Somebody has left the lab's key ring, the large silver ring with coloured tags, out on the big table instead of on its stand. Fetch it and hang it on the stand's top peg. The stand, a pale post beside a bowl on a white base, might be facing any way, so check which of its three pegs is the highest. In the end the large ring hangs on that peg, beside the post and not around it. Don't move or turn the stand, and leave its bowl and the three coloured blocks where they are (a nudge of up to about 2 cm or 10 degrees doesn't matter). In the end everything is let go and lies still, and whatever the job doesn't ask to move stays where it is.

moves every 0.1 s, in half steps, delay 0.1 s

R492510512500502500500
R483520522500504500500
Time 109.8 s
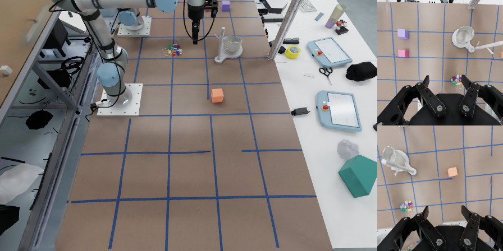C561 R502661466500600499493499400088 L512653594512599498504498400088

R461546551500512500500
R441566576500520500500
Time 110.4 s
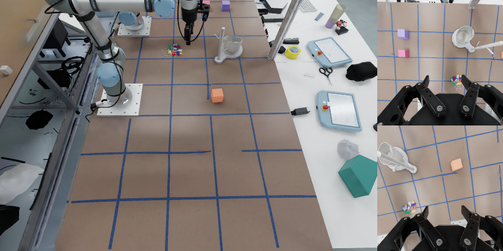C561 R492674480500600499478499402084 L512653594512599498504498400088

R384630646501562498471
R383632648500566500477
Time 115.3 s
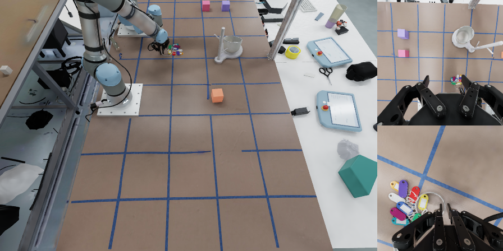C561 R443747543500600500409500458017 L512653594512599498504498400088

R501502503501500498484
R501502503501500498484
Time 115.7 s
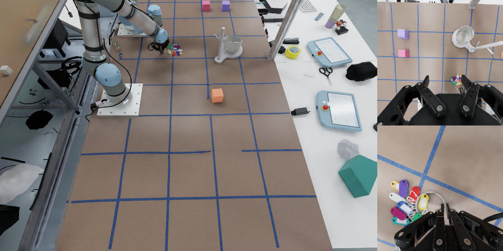C561 R443747544500600500409500458005 L512653594512599498504498400088

hold
hold
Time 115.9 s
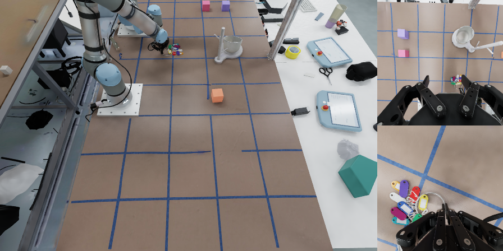C561 R443747544500600500409500458005 L512653594512599498504498400088

hold
R499504497500500500514
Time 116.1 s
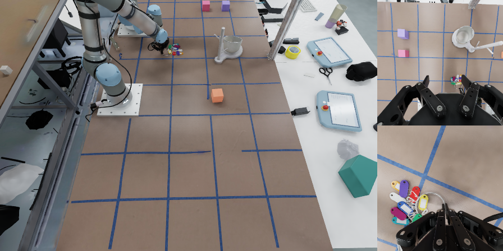C561 R443747544500600500409500458005 L512653594512599498504498400088

R501506498500500500508
R501506498500500500507
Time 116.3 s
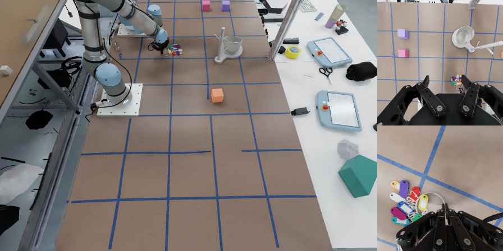C561 R443747544500600500409501458005 L512653594512599498504498400088

R499506497499500502507
R497506497
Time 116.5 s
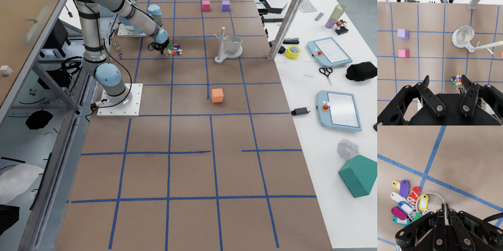C561 R443747544501600501409501458017 L512653594512599498504498400088

R500500500500500500500
R500500500500500500504
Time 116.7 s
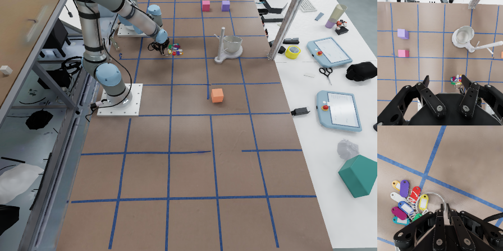C561 R443747544501600500409501458012 L512653594512599498504498400088

R502500501500500500505
R502500501500500500505
